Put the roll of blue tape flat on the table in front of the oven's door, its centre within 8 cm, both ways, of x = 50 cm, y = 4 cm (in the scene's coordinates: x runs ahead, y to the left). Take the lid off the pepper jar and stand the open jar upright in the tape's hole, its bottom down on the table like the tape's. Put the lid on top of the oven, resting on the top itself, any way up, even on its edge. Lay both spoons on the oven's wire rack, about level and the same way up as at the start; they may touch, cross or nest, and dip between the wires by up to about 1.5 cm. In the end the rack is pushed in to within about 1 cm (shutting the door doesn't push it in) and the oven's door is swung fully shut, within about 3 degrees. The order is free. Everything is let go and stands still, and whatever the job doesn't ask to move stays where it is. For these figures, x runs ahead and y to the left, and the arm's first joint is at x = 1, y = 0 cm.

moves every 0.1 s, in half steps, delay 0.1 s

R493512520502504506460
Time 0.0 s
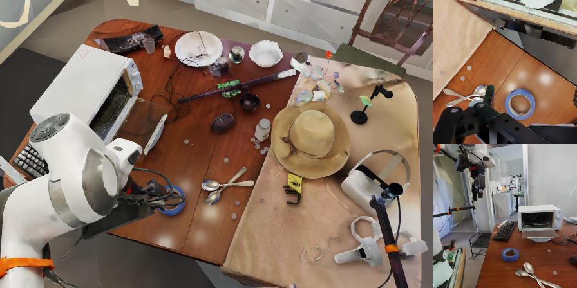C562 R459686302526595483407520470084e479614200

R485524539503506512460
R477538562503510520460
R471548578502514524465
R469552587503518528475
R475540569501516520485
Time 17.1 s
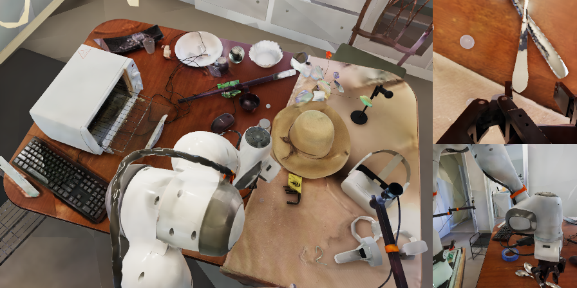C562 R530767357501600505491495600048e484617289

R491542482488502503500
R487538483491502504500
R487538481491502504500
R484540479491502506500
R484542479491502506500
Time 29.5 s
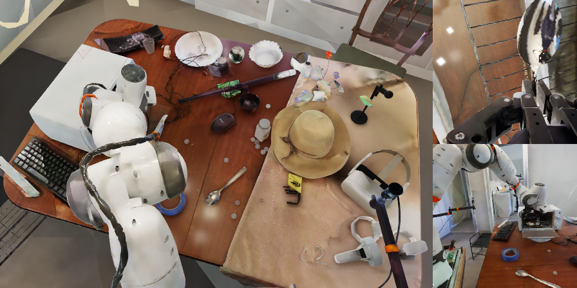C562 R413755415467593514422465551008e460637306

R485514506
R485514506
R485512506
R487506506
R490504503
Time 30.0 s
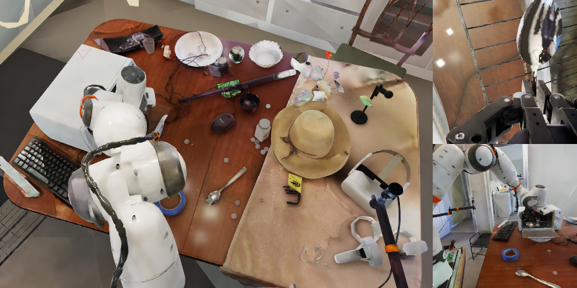C562 R412758415467593513421465551008e459639307

R492504502
R492504502
R492504502
R496504501
hold
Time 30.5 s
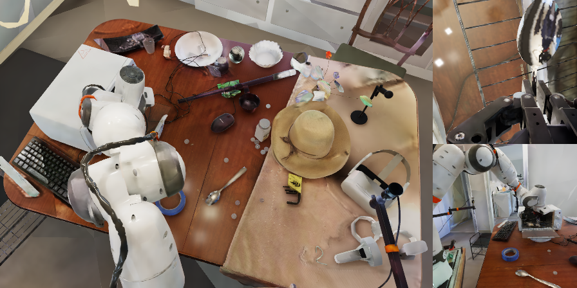C562 R411758416467593513421465550008e459640308

R502504499
R503504497
R504504499
R503504497
R503504497
R503504497
R503504497
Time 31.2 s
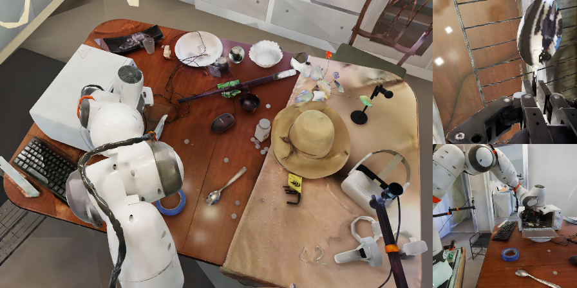C562 R410758416467594513421465550008e458640308

R503504497
R503504497498500501517
R503502497498498501517
R511482495498498501516
R520466489498498501507
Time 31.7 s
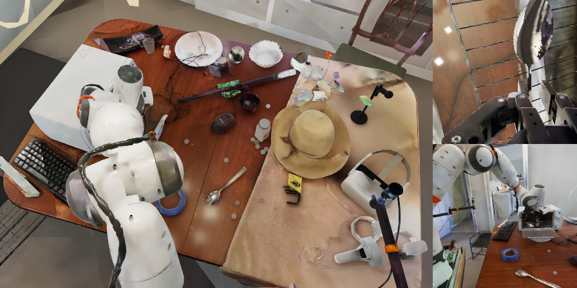C562 R410758416467593514421465550022e458639307

R541450475497502497500
R559434464495504495500
R574434445494504493513
R581438429494504493513
R586450417496502493511
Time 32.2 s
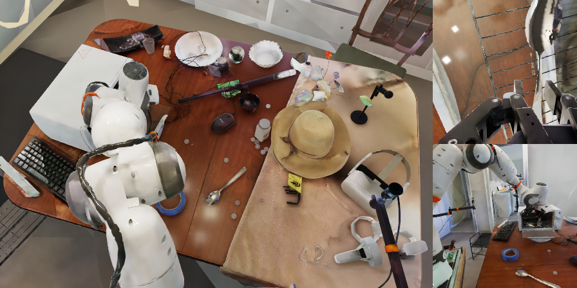C562 R418755415470594513422468553032e459636306

R566458427497500495500
R565466425497500495500
R569470426498500494500
R579472421500500492500
R564472436502498493500
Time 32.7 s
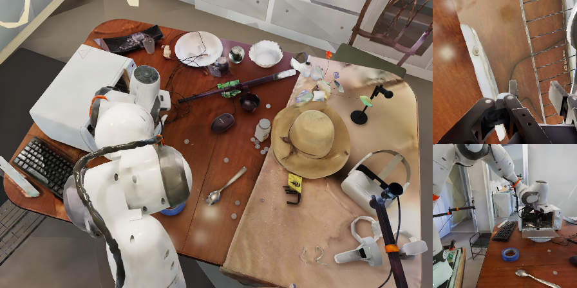C562 R431754406473596509423473558038e463629300

R566470435503498495500
R567470433503498495500
R578472428502498493500
R562472438503496495500
R564472436503496495500
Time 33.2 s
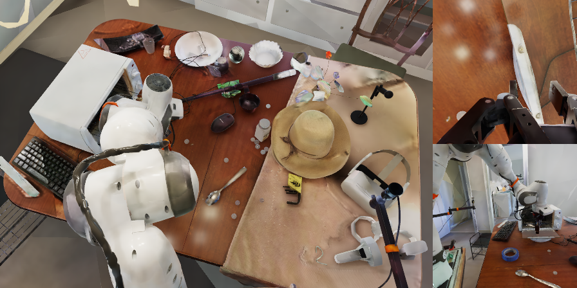C562 R443754397477597508424477562038e466624296

R565472433504496493500
R576474428504496493500
R558474439505496495500
R562472436503496495500
R566474435502496493500
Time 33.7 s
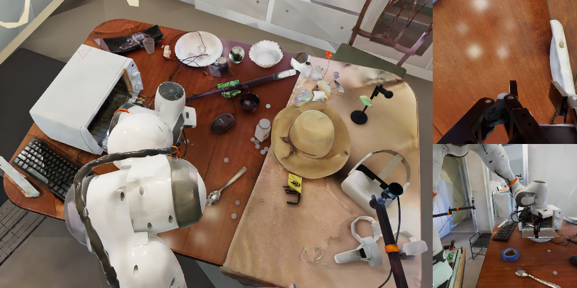C562 R455755389481598507426481564038e469619291

R574476429502496493500
R558474439505496495500
R560474439505496495500
R562476436503496495500
R570478430502496493500
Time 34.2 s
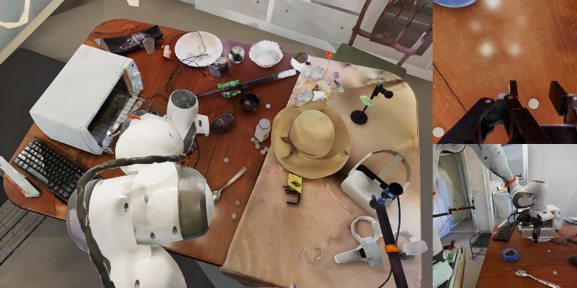C562 R468755381485599505427485567038e472616287

R555476440503494495500
R558476439505494495500
R560476437505496495500
R570478430502496493500
R553478441503494495500
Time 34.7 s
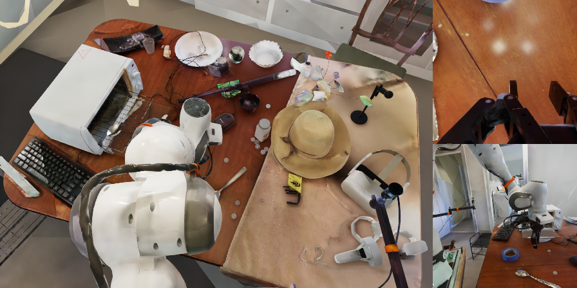C562 R480756372489599503428490569038e475613283

R555478440503496495500
R556480440505496495500
R567482433505496495500
R551480443503494497500
R551488441503494495500
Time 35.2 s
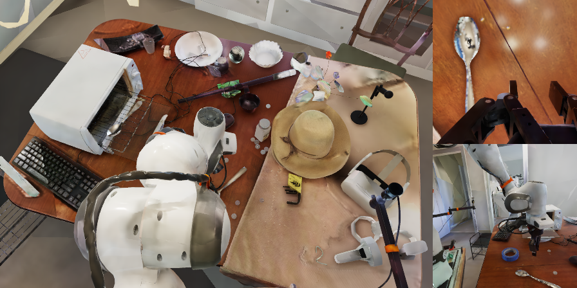C562 R493757364493600501430494571038e478612280

R553496441503496495500
R560506437502496493500
R555528440502498491500
R544542449502498491500
R531550461500496492500
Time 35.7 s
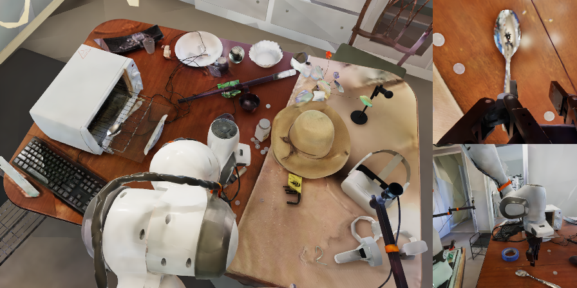C562 R504760355497600500433498574038e481611279

R516554475500494494500
R507550486501494496500
R500544494503494497500
R496534499504494499500
R492520502504494501500
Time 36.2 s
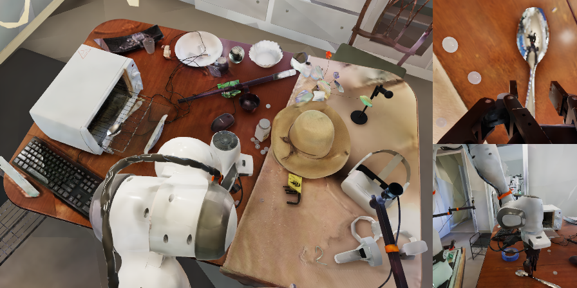C562 R508770350501600498434502575038e481615285

R493514504505492503500
R493510506505492503500
R493510506505492503500
R493512506505492503500
R491514506505494503500
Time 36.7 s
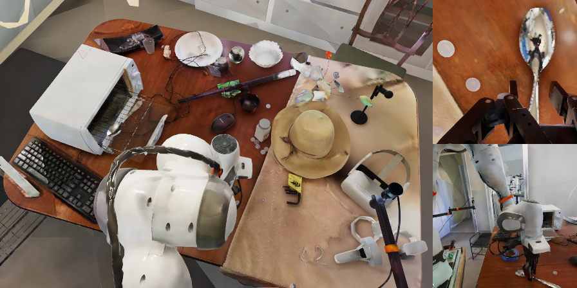C562 R508775350501600497434503575038e481617289

R491510506505494503500
R493504506505494503500
R494498508507492502500
R494494508507492502500
R493494506506492500500
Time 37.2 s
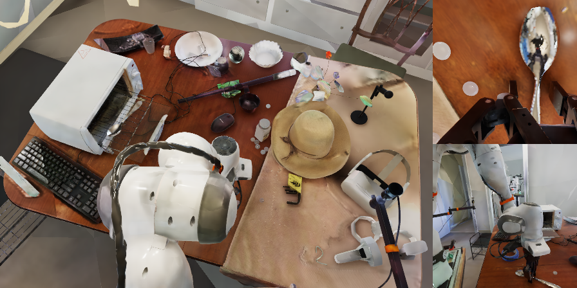C562 R508777350501600497434503575038e481619291

R491494504504492501500
R492494502504494501500
R493494498
R497494495
R498494492
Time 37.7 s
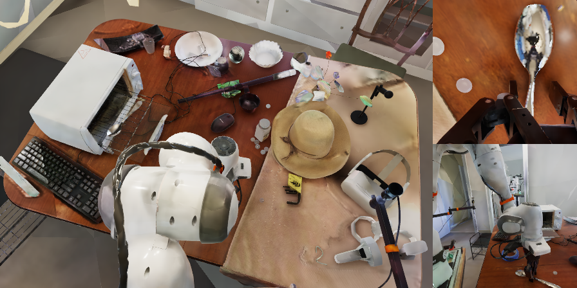C562 R508777351501600500431501573038e482619291

R498494494
R497492497
R497492497
R498492499
R498494499
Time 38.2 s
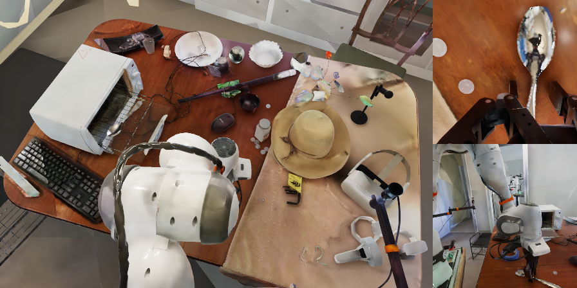C562 R508777351501600500431501572038e482618290

hold
hold
hold
hold
hold
R500502500498500501462
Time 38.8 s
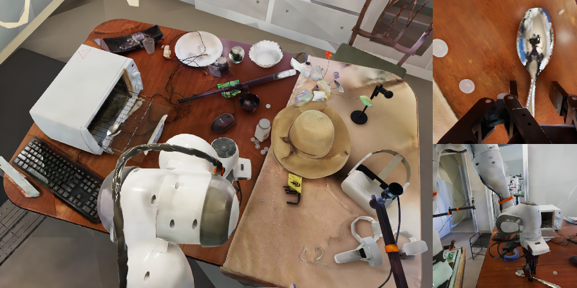C562 R507776350501600500431500573038e482618289

R500502500498500501462
R502502499498500501465
R501502498498500501475
R501502498498500501484
R502502499498500501484
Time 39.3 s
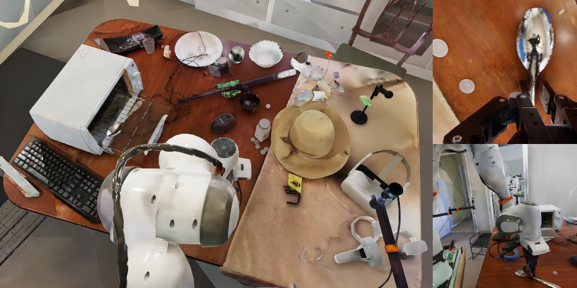C562 R507776350501600500431500573016e482617289

R502480499498500501484
R502460499
R495426503501496502490
R489394511502492501490
R456382530505488503490
R427382544505486503490
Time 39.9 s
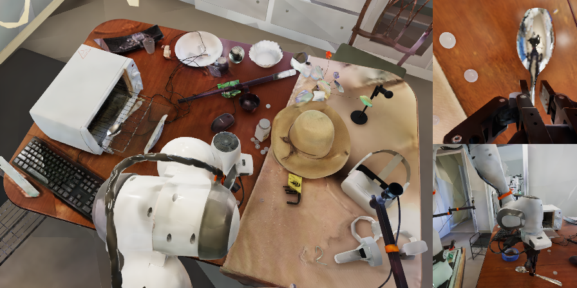C562 R507768351499600499429500570016e482614284

R412408550505488503490
R409436555503490503490
R415460555502492501490
R441480544
R442486548502496499490
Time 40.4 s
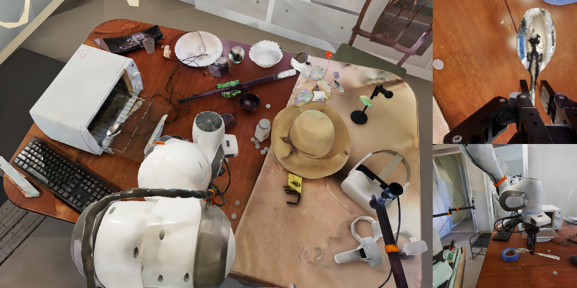C562 R492753360496600502422496563016e479609273

R440488553502494499490
R429486560502494499490
R441492553
R436496556500496500490
R435500560500496500490
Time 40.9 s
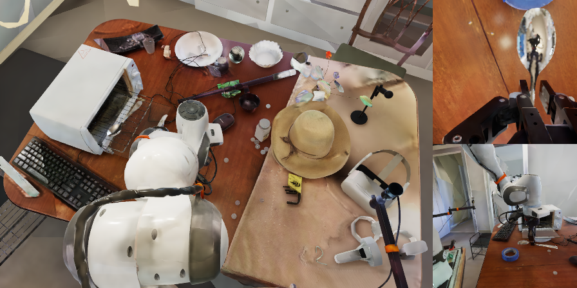C562 R481749367494600503419494558016e477609274

R427498567500494500490
R439502558
R433504561500496500490
R429504562501496502490
R421502568501496502490
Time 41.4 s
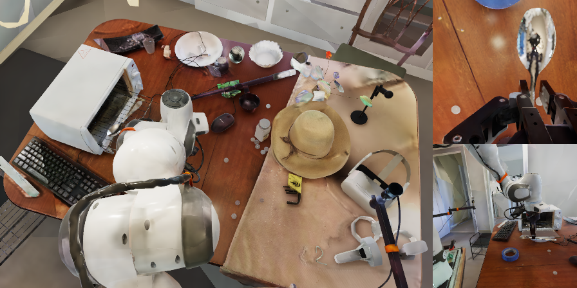C562 R469747375494600503416493553016e474611278

R435504559
R431506562501498502490
R428508564501496502490
R419508569501496502490
R433510559
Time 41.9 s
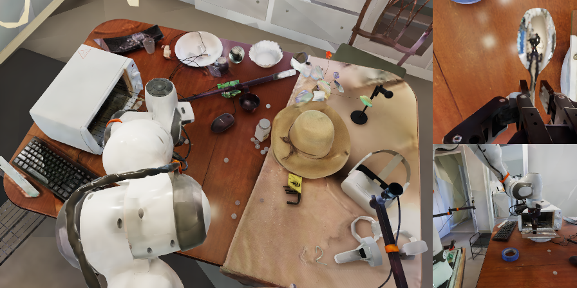C562 R457746383492600504413491548016e471614283

R429512562501498502490
R426514565501496502490
R417512569501496504490
R431512560
R428514563501498502490
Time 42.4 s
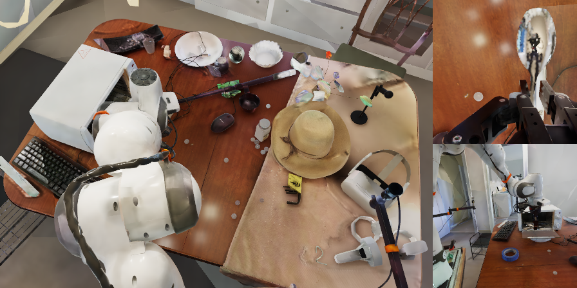C562 R445745391490599504411490543016e467618289

R426514565501496502490
R415512570501496502490
R429514560
R428522563502498501490
R429530562502496501490
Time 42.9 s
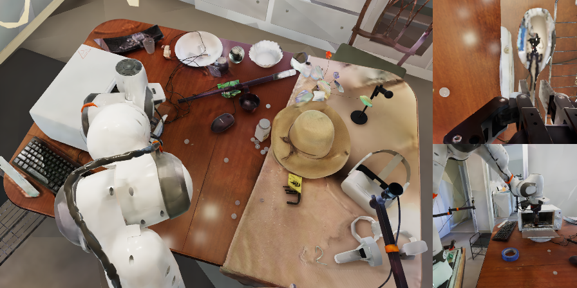C562 R433745400488599504409488539016e463623294

R429532562502496501490
R441530553
R452536544
R462540537
R467542533500502500490
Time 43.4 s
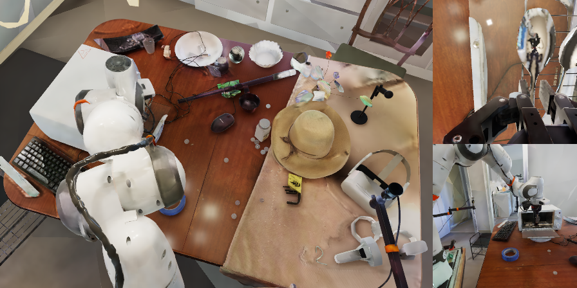C562 R423749406487599505407486535016e460630300

R473538530
R476536525
R479532522
R480530520
R482530519
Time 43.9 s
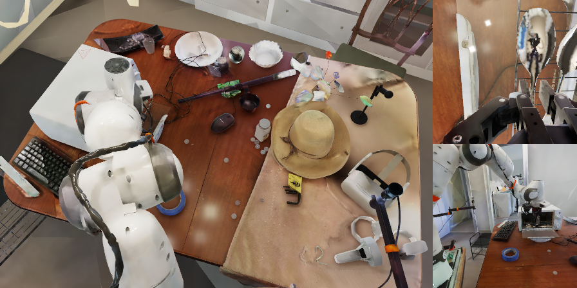C562 R421754408487599504407486534016e458634303

R482530519
R482526519
R485522521
R485516521
R485512521
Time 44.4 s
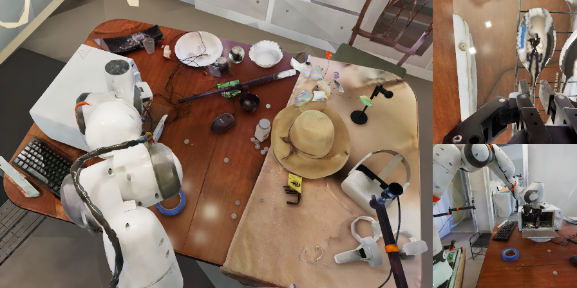C562 R420757408487599503407487534016e458636305

R486512518
R486512518
R488512516
R491510513
R496506509
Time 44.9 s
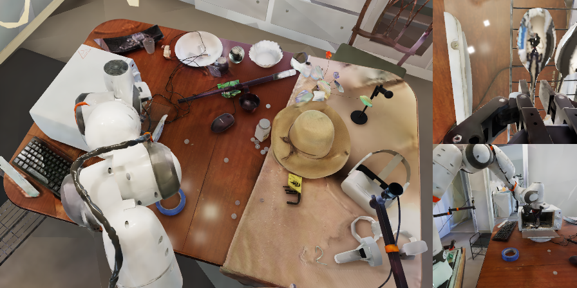C562 R418758410487599504408486536016e457637305

R502502506
R504500501
R506500498
R506500498
R506500498
R506500498
R506500498
R505500497
R505500497
R503500497
R503500497499500498514
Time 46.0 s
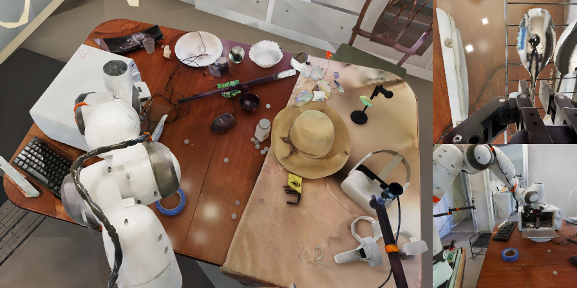C562 R418758411487599505408486536016e457638306

R503500497499500498513
R514480492500500500513
R522462488501500502506
R532458479505500519471
R542458470511498534471
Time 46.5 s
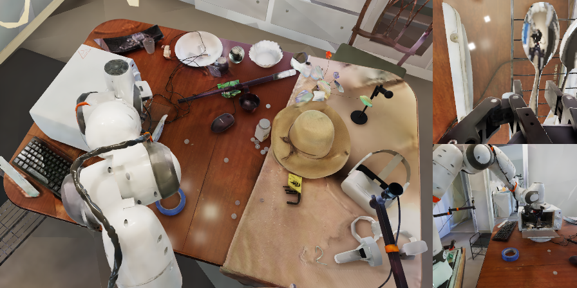C562 R420757412488599506408486537029e458637306

R550468462515496548471
R557478456518496553481
R552490455521496555491
R542496456523496554500
R524518465519496541500
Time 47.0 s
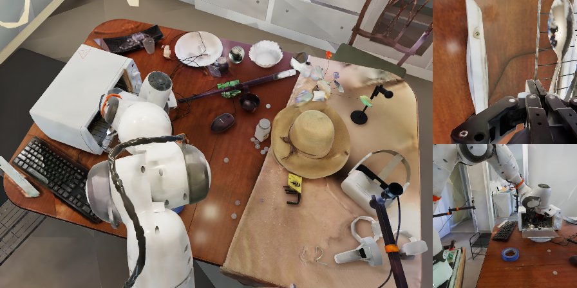C562 R430756409460590515416457535000e472632304

R510534475515496527500
R481542491510496514500
R458546505508498508500
R440532516505498505500
R432514526505498505500
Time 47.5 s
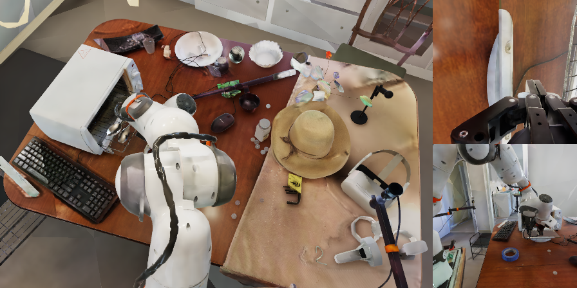C562 R433764404449584519422446532000e483634306

R433498536505500505500
R436490540505500505500
R427490544505502505500
R419492546
R408494551
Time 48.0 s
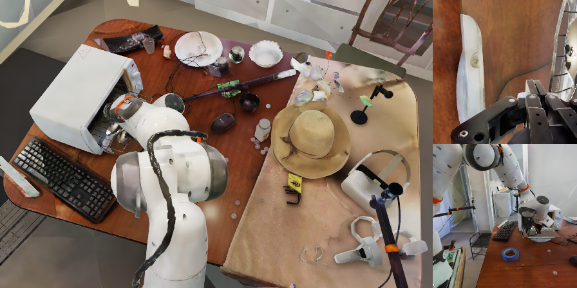C562 R423766407447583519423444530000e479638309

R402494553
R421494546
R429494544
R438494539
R444494538
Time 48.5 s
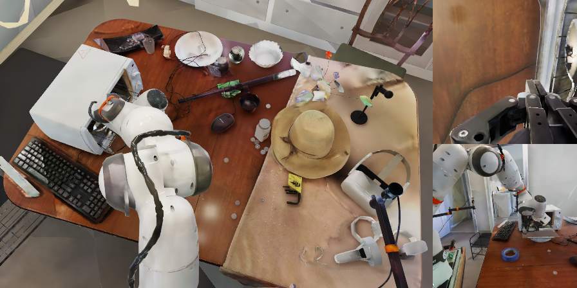C562 R409766412447583519422444529000e472642312

R448494537
R459492532
R462492529
R465490526
R467490525
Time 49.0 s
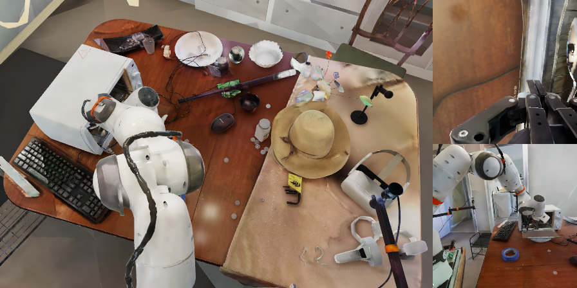C562 R403766415448583520422444529000e468645313

R467490523
R467490523
R465490524
R470490520
R476488519
